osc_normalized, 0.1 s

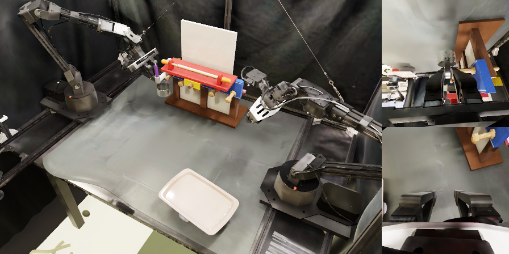R 64 -266 214, 18 55 -82, 96 -28 2, 29. L 162 171 164, 0 -61 -79, 100 -1 0, 13. Camera -682 -461 855, 64 36 -68, 49 -87 0

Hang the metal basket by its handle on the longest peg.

[0.000, 0.000, 0.000, 0.000, 0.000, 0.000, 0.02, 0.017, -0.002, 0.002, 0.000, 0.000, 0.000, 1.00]
